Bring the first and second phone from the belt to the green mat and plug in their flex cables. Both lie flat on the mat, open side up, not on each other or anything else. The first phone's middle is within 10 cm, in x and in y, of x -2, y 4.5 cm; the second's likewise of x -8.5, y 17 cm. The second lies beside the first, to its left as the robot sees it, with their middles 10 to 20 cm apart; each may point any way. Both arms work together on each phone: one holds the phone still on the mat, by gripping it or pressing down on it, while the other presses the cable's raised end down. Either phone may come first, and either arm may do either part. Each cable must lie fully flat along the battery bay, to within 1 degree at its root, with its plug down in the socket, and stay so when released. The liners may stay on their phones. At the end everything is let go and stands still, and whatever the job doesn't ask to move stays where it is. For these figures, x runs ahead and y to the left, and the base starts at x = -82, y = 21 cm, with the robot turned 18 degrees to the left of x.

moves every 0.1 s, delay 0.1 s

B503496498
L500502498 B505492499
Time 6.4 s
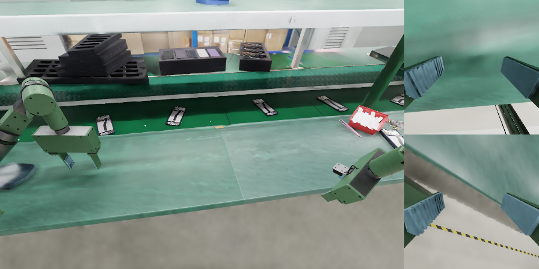C541 R604628337502595532577478560086e658613285 L401627357500600501600500499086e356603307 E500541

L501502498 B508488499
L501502499 B510485499
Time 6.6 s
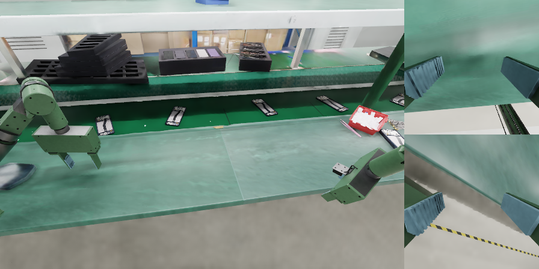C541 R604628337502595532577478560086e659613285 L402627357500600502600500499086e356603308 E500541

B511484498
B511484499
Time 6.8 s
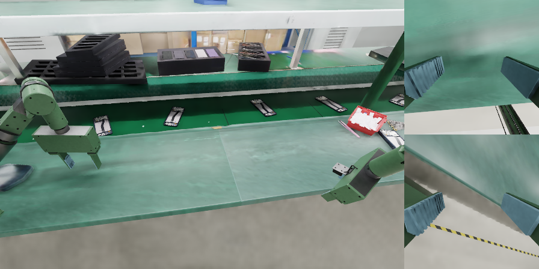C541 R604628337502595532577478560086e659613285 L402627357500600502600500499086e356603308 E500541

B511484499
B511484499
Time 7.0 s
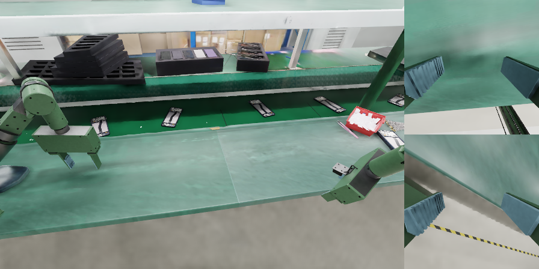C541 R600634336502595532577478559086e655619284 L398633357500600502600500499086e352610308 E500541

B511484499
B511484499
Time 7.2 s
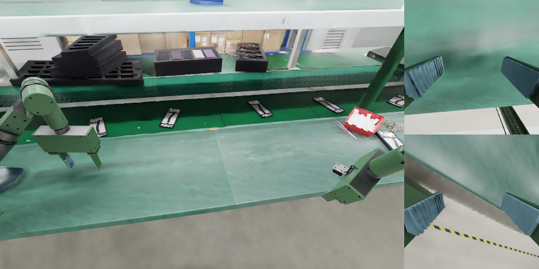C541 R604624334502595532577478559086e658609282 L401623355500600502600500499086e355600306 E500541

B511484499
B511484499
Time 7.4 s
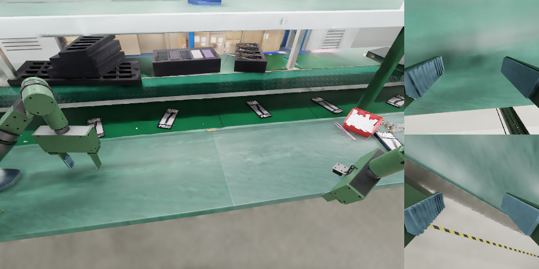C541 R605626336502595532577478560086e660611284 L403625356500600502600500499086e357602307 E500541

B511484499
B510484499
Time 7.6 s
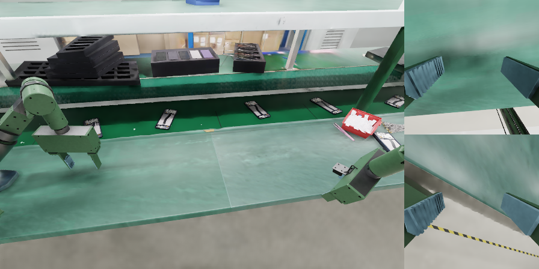C541 R608630335502595532576478561086e663615284 L406629353500600502600500500086e360606303 E500541

B510483499
B510484499
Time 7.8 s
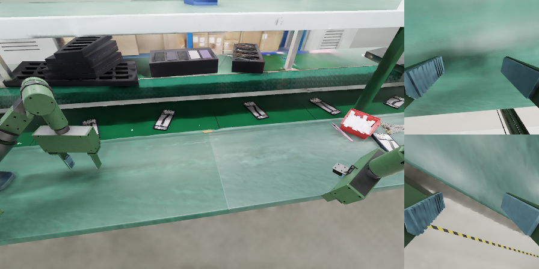C541 R603633333503595532578478559086e657617280 L401632355500600502600500498086e355608306 E500541

B511484499
B511484498
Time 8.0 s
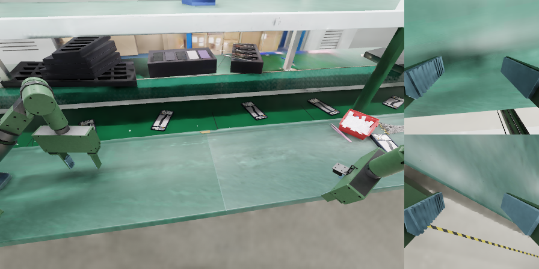C542 R603631334503595532578478559086e657616282 L401630357500600502600500498086e354606308 E500541

B511484499
B511483499
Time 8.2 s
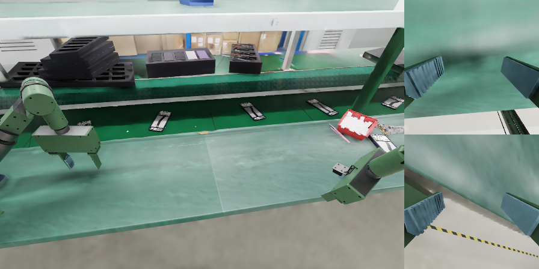C541 R603631335502595532578478559086e657616283 L401630357500600502600500498086e354607308 E500541

B511484499
B511484499
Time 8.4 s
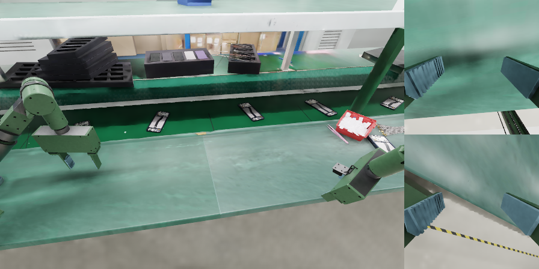C541 R603631335502595532578478559086e658616283 L401630357500600502600500498086e355607308 E500541

B511484499
B511484499
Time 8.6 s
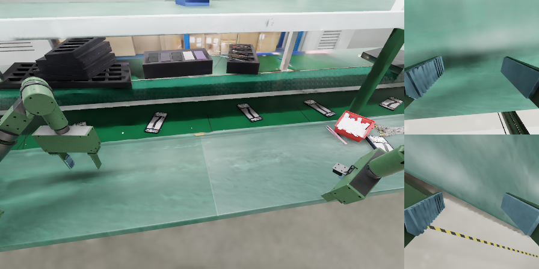C541 R603630334502595532578478559086e657614282 L401629356500600502600500498086e355605307 E500541

B511484499
B511483499
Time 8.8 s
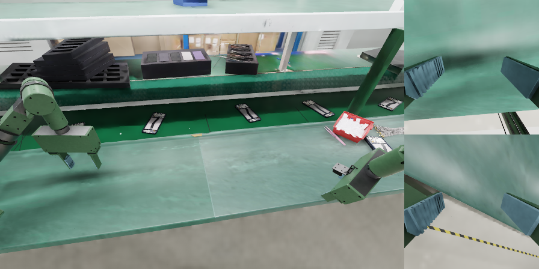C541 R603629339501595532576478561086e659614288 L400628354500600502600500501086e355604304 E500541

B511483499
B511483499
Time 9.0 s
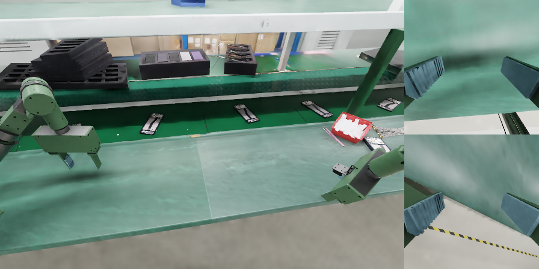C541 R606632337502595532577478560086e660617285 L404631357500600502600500499086e358607308 E500541

B511484499
B511484499
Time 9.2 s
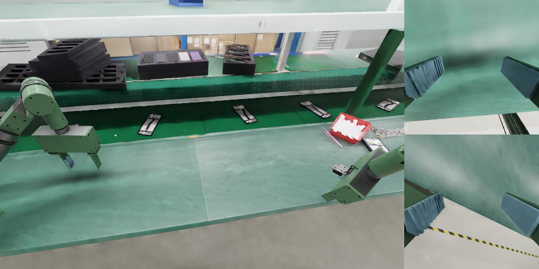C541 R603634339502595532577478560086e658619288 L401633358500600502600500500086e355610308 E500541

B511484499
B510484499
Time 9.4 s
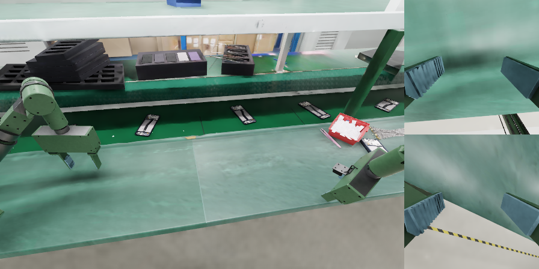C541 R605630336502595532577478560086e659615284 L402629355500600502600500500086e357605306 E500541

B510484499
B510484499
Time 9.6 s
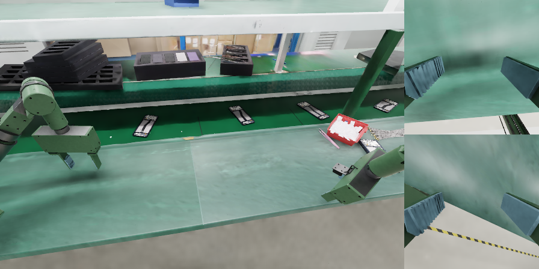C542 R603630332502595532577478559086e658615280 L401629353500600502600500499086e355606304 E500541

B511484499
B511484498
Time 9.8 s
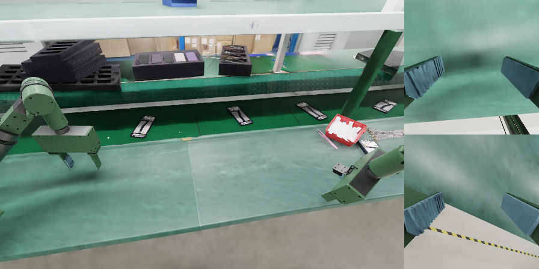C541 R606630337502595532577478560086e661615285 L404629357500600502600500499086e358606308 E500541

B511484498
B511484499
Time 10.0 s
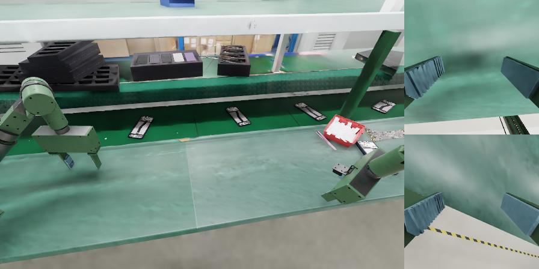C543 R604634334502595532577478560086e659619283 L402633353500600502600500500086e356610303 E500541

B511484499
B511484499
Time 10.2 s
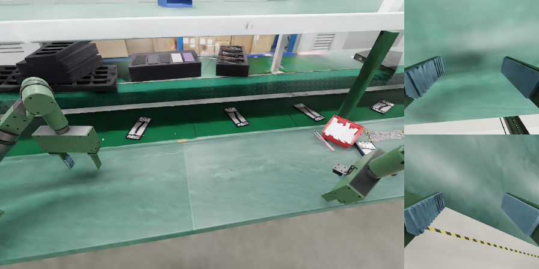C543 R604634334502595532577478560086e659619283 L401633352500600502600500500086e356610303 E500541

B511484499
B511484499
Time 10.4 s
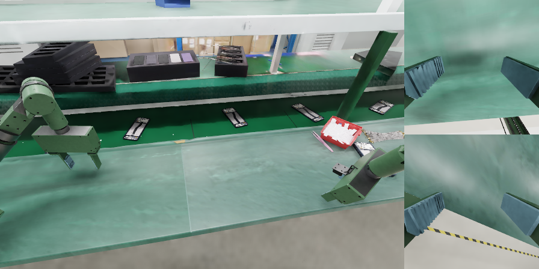C541 R609627339502595532576478561086e664611288 L407626357500600502600500500086e361602307 E500541

B511484499
B511484499
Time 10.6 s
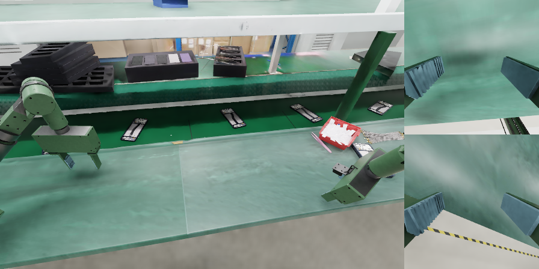C542 R603632335502595532577478560086e658617284 L401631355500600502600500499086e355608306 E500541

B511484499
B511484499
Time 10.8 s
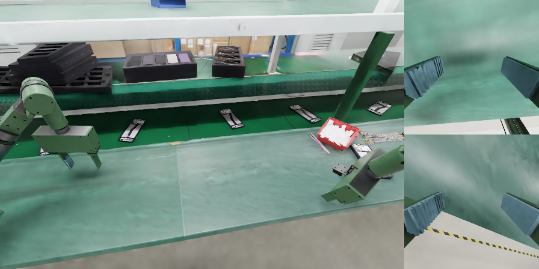C541 R605631336502595532577478560086e660615284 L402630355500600502600500500086e357606305 E500541

B511483499
B510483499
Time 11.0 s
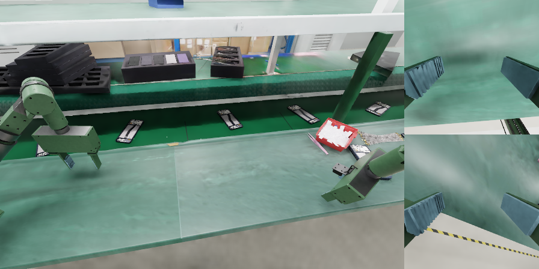C542 R608633338502595532577478560086e663618286 L406632356500600502600500500086e360608307 E500541

B510483499
B511484499
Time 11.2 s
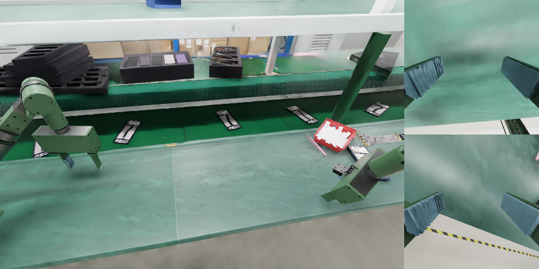C542 R608634334502595532576478561086e664619283 L406633352500600502600500500086e360609302 E500541

B511484499
B511484499
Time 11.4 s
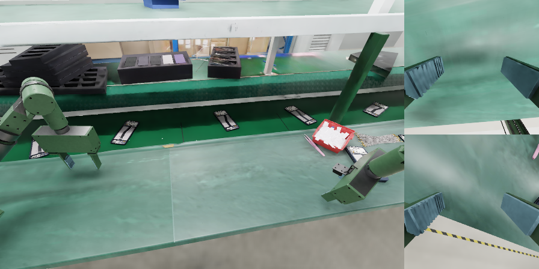C541 R604629337502595532577478560086e659614284 L402628357500600502600500499086e356604308 E500541

B511484499
B511484499
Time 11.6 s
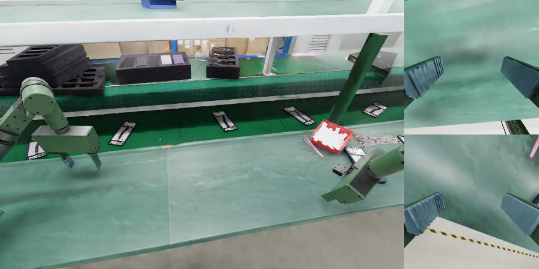C541 R608632335502595532577478560086e663617284 L405631354500600502600500500086e360607305 E500541

B511484499
B511484499
